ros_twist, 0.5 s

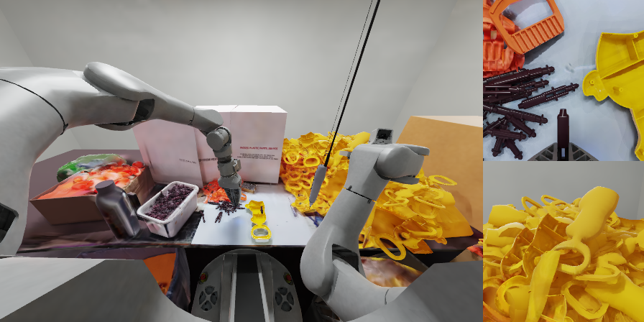R 318 -491 308, 83 -45 -34, -48 -88 0, 119. L 261 52 77, -2 -17 -99, -38 -91 16, 4. Base. Camera -241 24 573, 89 0 -46, 1 -100 0

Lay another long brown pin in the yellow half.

right_twist: {linear: {x: 0.000, y: 0.000, z: 0.000}, angular: {x: 0.00, y: 0.00, z: 0.00}}
right_gripper: {position: 0.119}
left_twist: {linear: {x: 0.024, y: -0.134, z: -0.001}, angular: {x: -0.16, y: 0.02, z: 0.63}}
left_gripper: {position: 0.002}
cmd_vel: {linear: {x: 0.000, y: 0.000}, angular: {z: 0.000}}
